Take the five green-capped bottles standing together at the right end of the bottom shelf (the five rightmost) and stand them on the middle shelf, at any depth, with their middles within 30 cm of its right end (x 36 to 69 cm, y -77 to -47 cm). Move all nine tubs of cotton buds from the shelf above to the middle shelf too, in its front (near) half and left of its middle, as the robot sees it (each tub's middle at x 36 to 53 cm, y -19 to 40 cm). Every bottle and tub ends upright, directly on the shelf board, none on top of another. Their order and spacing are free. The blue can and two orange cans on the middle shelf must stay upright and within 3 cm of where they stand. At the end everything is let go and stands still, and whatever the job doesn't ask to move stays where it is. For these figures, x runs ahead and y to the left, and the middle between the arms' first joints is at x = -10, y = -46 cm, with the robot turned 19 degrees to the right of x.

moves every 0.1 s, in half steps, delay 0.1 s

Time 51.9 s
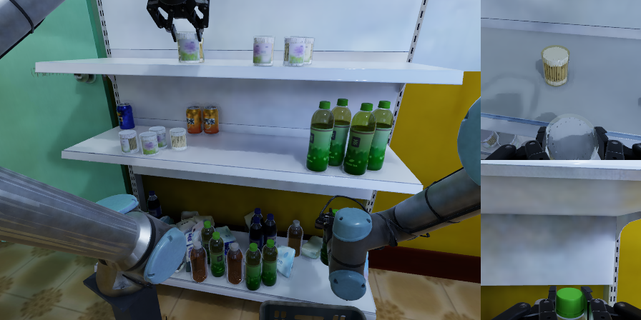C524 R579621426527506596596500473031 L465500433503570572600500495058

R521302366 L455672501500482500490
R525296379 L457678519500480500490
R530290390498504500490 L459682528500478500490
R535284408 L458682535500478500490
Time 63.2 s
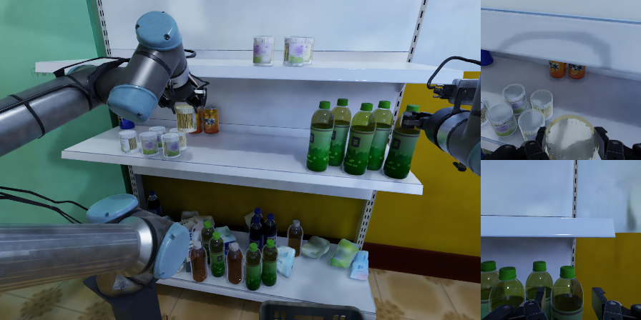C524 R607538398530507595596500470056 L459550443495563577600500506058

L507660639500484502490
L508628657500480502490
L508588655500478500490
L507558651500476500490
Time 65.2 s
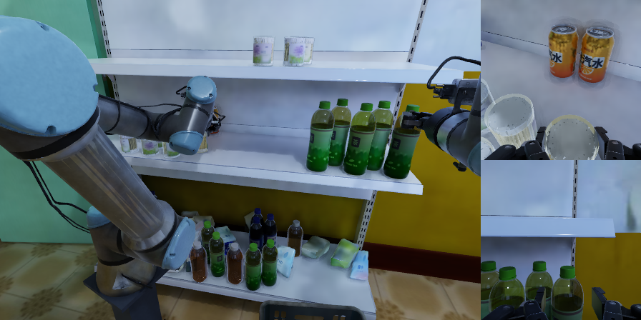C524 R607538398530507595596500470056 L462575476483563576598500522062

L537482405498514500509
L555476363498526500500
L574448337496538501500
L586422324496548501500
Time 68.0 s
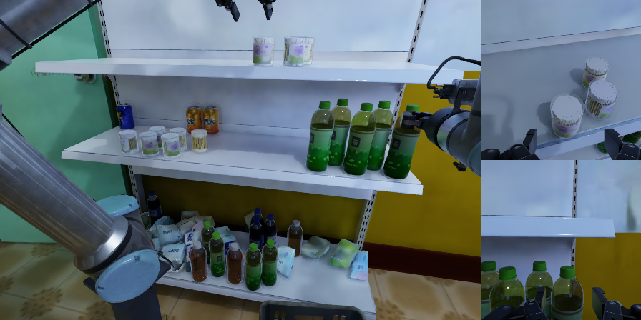C524 R607538398530507595596500470056 L508486426533569564589500454079

hold
L507508513500504500500
L513514526500508500500
L528530552500516500500
L541546574500522500500
L544556581500522500500
L547564583500520500500
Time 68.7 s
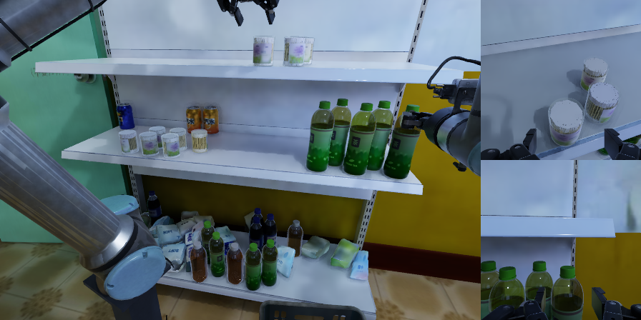C524 R607538398530507595596500470056 L512490433537570561585500448079

L538560568500514500500
L533554555500508500500
L524542538500504500496
L515530526
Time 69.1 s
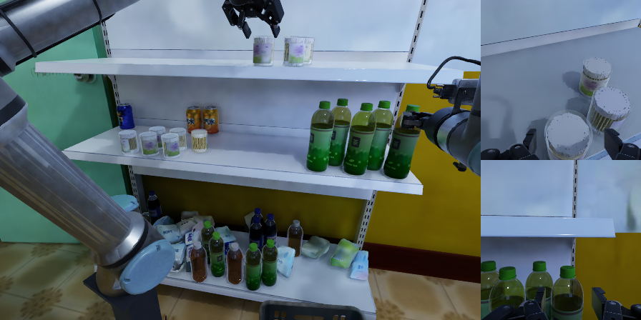C524 R607538398530507595596500470056 L516497441541569559582500443079

L509520515500502500460
L506514509500502500460
L505508505500500500460
L503504504500500500460
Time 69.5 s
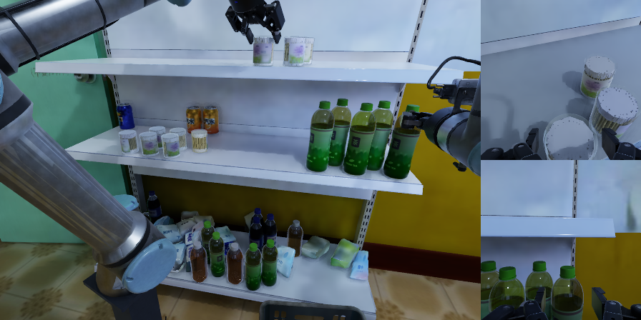C524 R607538398530507595596500470056 L517499442541569559582500443059

L502490502500500500460
L502478502500500500460
L500458500500500500460
L500442500500500500460
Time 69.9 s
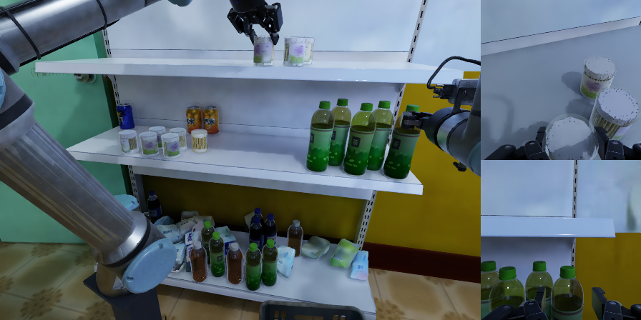C524 R607538398530507595596500470056 L518498443541569559582500443058

L500450500
L500462500
L500478500
L500488500
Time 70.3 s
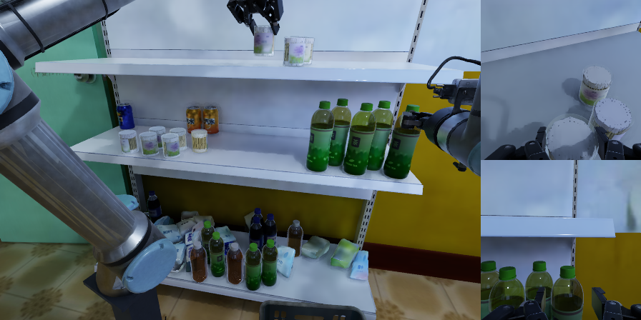C524 R607538398530507595596500470056 L518492443541569559582500443058

L500494500
hold
hold
hold
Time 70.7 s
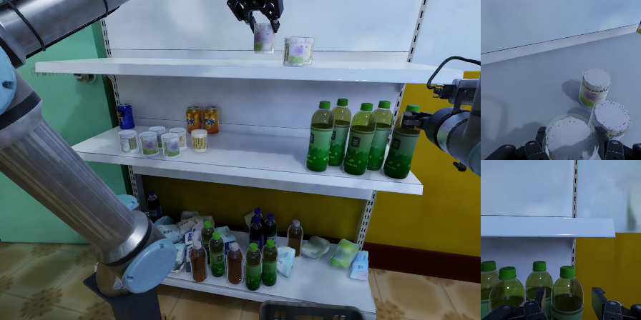C524 R607538398530507595596500470056 L517491443541569559582500443058

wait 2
L488498480
L476494460500504500490
L442504422
L412516391500508500490
L382550384500504500490
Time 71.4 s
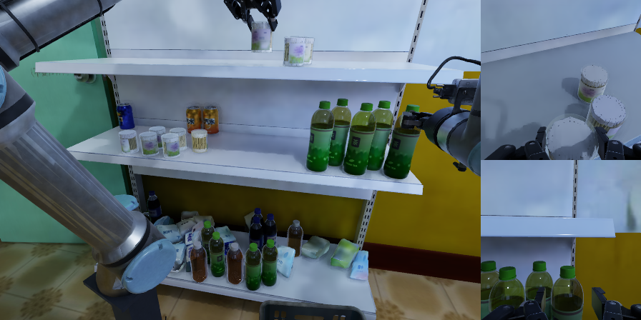C524 R607538398530507595596500470056 L513491437542569559581500442058

L360582389500500500490
L357626424500488500490
L359658458500478500490
L377686495500470500490
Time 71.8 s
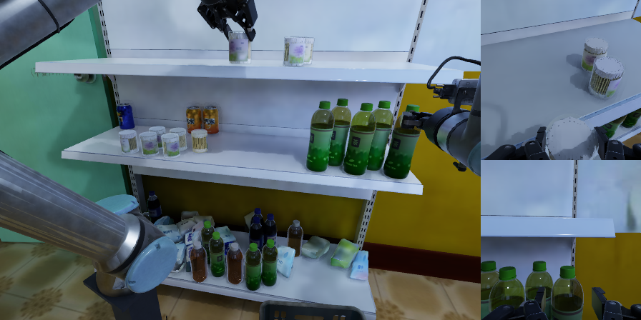C524 R607538398530507595596500470056 L497501425541569559582500443058

L392702523500464500490
L410712540500462500490
L420718552500462500490
L426722561500462500490
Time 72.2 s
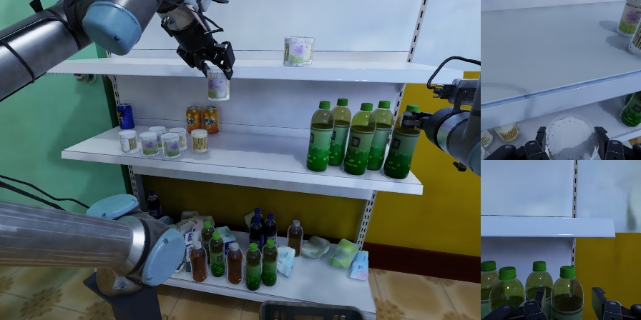C524 R607538398530507595596500470056 L484525428532569564590500456058

L429722567500462500490
L427718577500460500490
L425714584500458500490
L418686602500454500490
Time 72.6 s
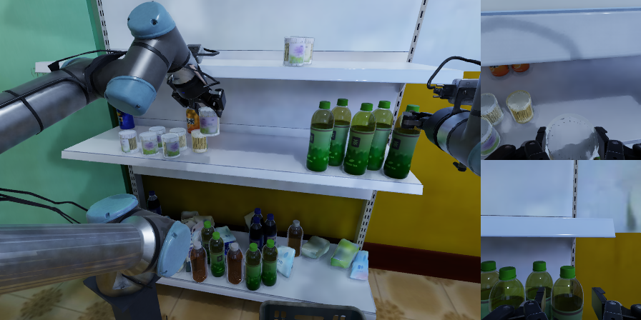C524 R607538398530507595596500470056 L476551436521570569596500471058

L410660615500452500490
L411616619500454500490
L412580621500458500490
L429556597500466500490
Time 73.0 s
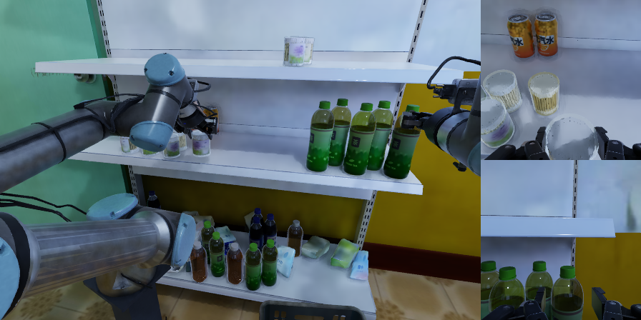C524 R607538398530507595596500470056 L466569450508569572599500489058

L445544576500476500490
L466534547500484500490
L479526527500490500490
L489518514
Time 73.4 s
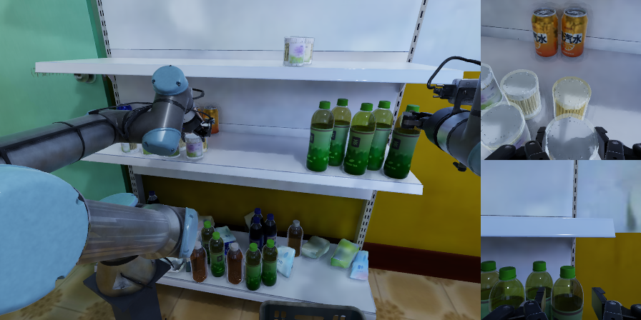C524 R607538398530507595596500470056 L460574459501569572600500499058

L493512507
L496508503
L498506500
L500504500
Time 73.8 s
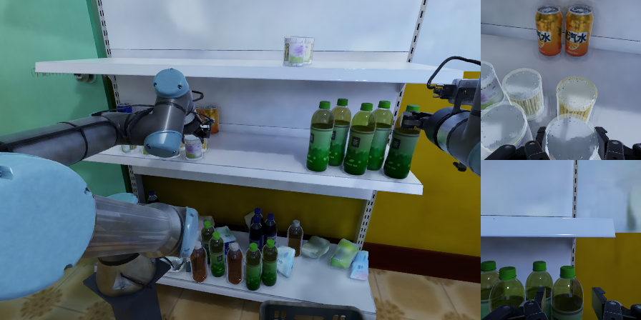C524 R607538398530507595596500470056 L459575460500569572600500500058

hold
hold
hold
L500502498498502500514
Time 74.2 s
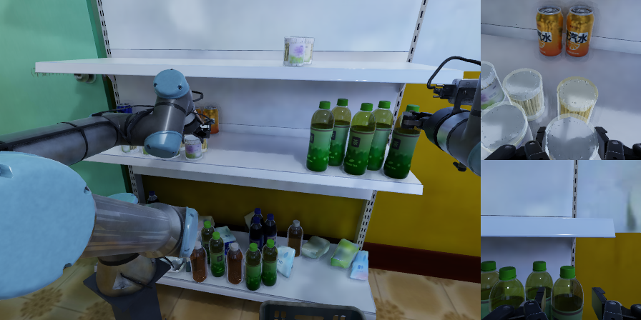C524 R607538398530507595596500470056 L459575460499569572600500501058

L500502498498502500513
L504490479498502500513
L508478458500502500513
L531436429502510500509
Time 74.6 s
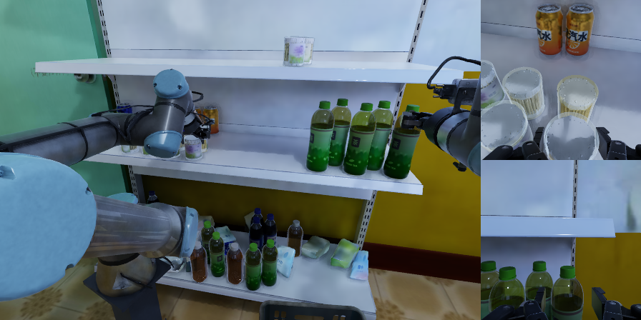C524 R607538398530507595596500470056 L459575459500570571600500500071

L555398404504516499500
L581364393504526499500
L601340389504534499500
L611322391506542499500
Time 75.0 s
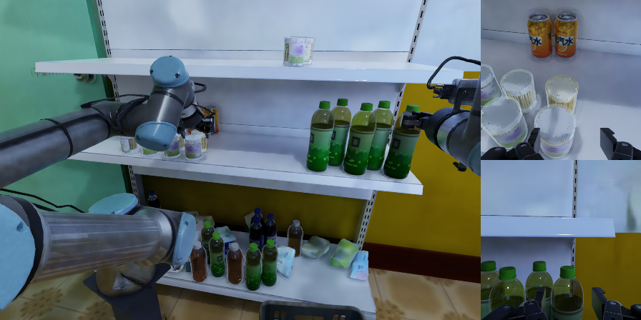C524 R607538398530507595596500470056 L466563448505569572600500493071

L618312394506546499500
L621308397506548499508
L621304397506550499508
L623304401506548499508
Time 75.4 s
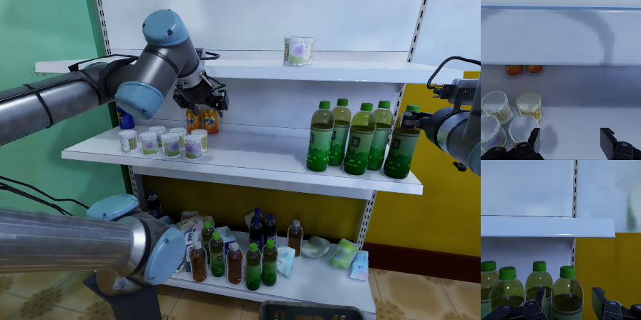C524 R607538398530507595596500470056 L481541436519567571597500474072

L624304403504548499507
L631306411504544499500
L637306418504542497500
L647312441506536497500
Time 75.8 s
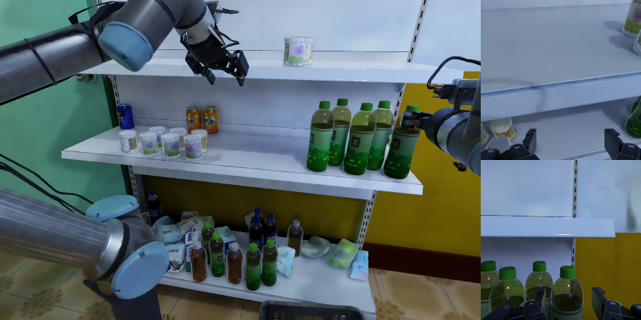C524 R607538398530507595596500470056 L496518425533566568590500456079

L657318461506532497500
L654342495506524497500
L649364522504518497500
L623398537504512497500
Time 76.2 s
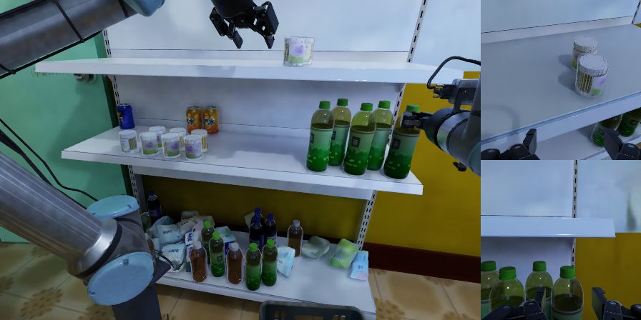C524 R607538398530507595596500470056 L514497421542564564584500446079

L600426544504508497500
L568452534
L541470525
L521482514
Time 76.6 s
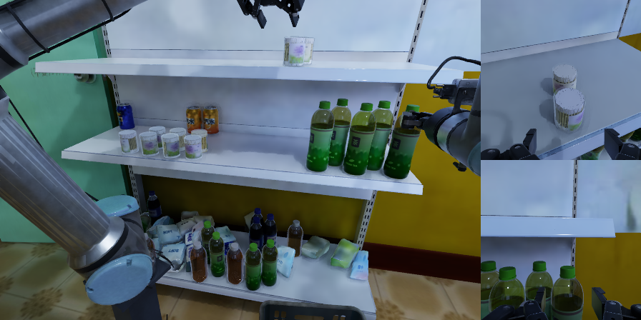C524 R607538398530507595596500470056 L526489426544563564582500443079

L509490506
L502492502
L500494500
L500496500
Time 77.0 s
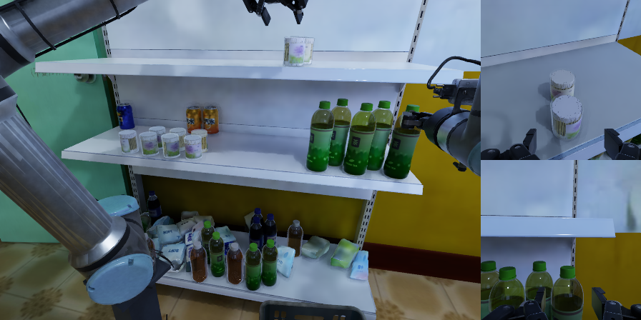C524 R607538398530507595596500470056 L527488427544563564582500443079

hold
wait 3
L508506511
L517510523
L536526550
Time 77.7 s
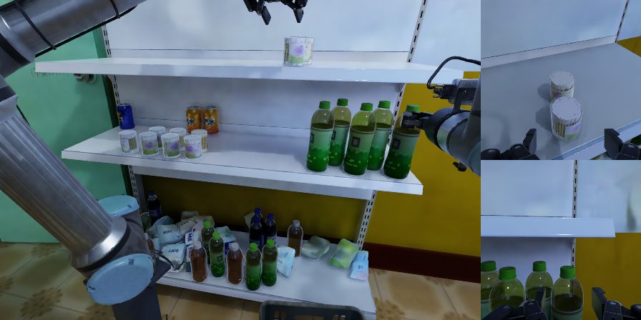C524 R607538398530507595596500470056 L527488428545562564582500443079

L553542571
L558554580
L559562582
L548560570
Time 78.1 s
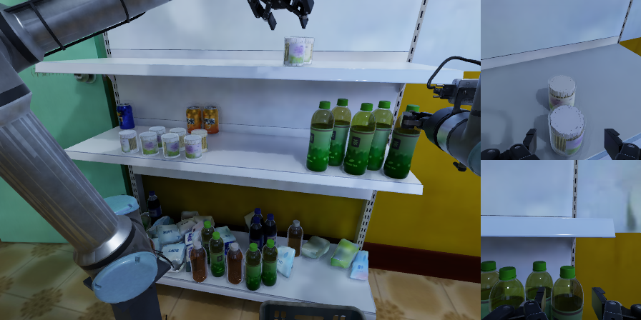C524 R607538398530507595596500470056 L533492436545562564582500443079

L539554556
L526542538
L517530525
L511520516498500500460
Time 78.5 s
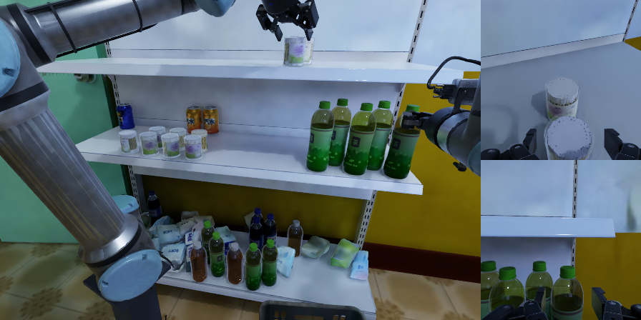C524 R607538398530507595596500470056 L538498442545562564582500443079

L508514511498500500460
L505508507498500500460
L503506504
L502492502500500502460
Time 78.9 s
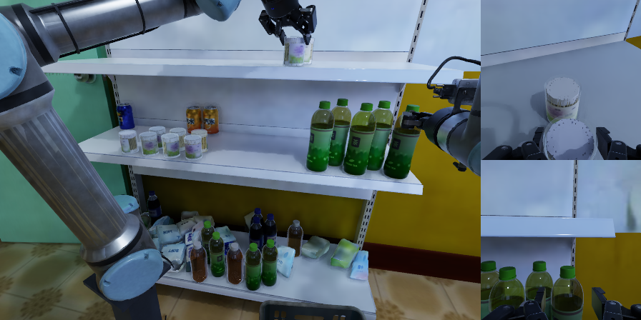C524 R607538398530507595596500470056 L538499443545563564582500443058

L500480500500500502460
L500460500500500502460
L500444500500500500460
L500452500
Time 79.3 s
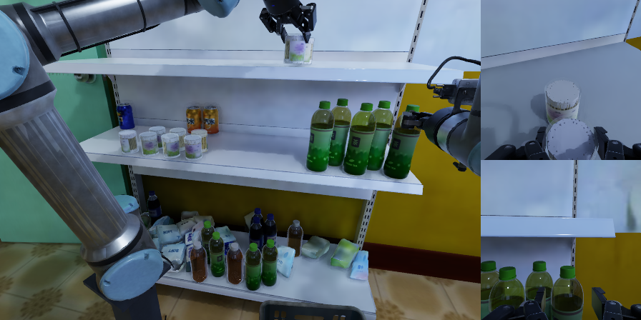C524 R607538398530507595596500470056 L538496443545563564582500443058

L500466500
L500480500
L500492500
hold
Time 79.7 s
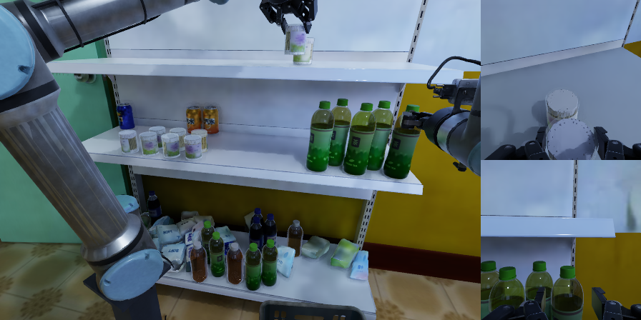C524 R607538398530507595596500470056 L538491443545563564582500443058

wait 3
L490498480
L478494459500504500490
L449496418500508500490
L420500383500512500490
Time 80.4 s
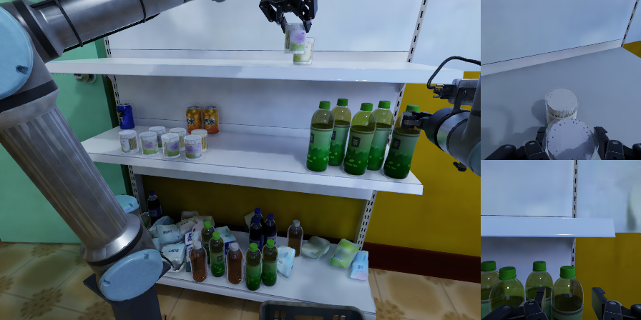C524 R607538398530507595596500470056 L537491440545563563581500442058

L390528366500514502490
L367554363500514502490
L356596389500506500490
L352632419500496500490
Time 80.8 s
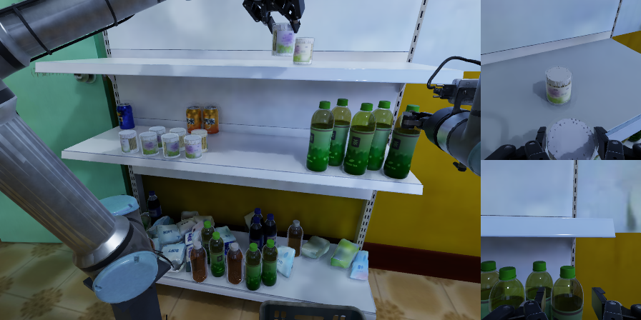C524 R607538398530507595596500470056 L524494425548563561578500438058

L363664464500484500490
L374684502500474500490
L389698536500466500490
L399704558500462500490
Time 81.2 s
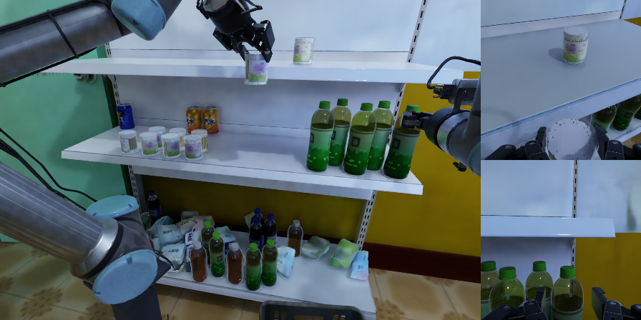C524 R607538398530507595596500470056 L508514421544563564582500443058

L409706575500460500490
L415706586502460500490
L419704597502458500490
L423702605502458500490
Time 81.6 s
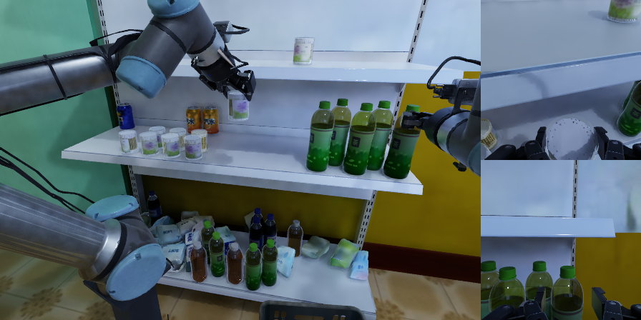C524 R607538398530507595596500470056 L497538430533563570591500458058

L426694620500454500490
L426686631500452500490
L434658651500450500490
L439632667500450500490
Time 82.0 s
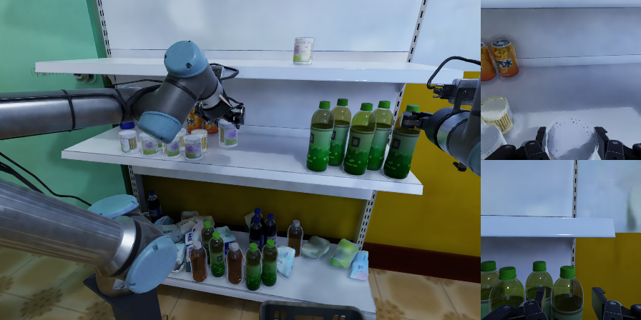C524 R607538398530507595596500470056 L489561445519563575597500476058

L451592664500454500490
L462560658500458500490
L473544623500468500490
L484534595500476500490
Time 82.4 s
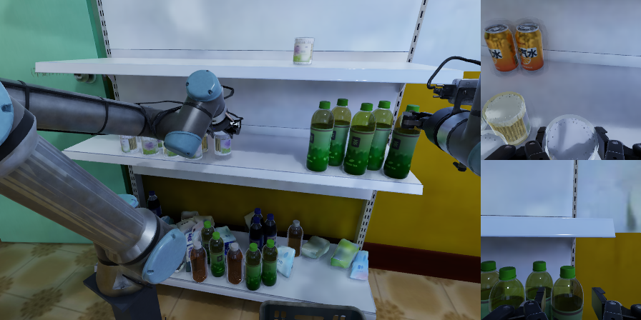C524 R607538398530507595596500470056 L484572465505563577600500494058

L489526561500486500490
L495520536500492500490
L498514519
L498508509
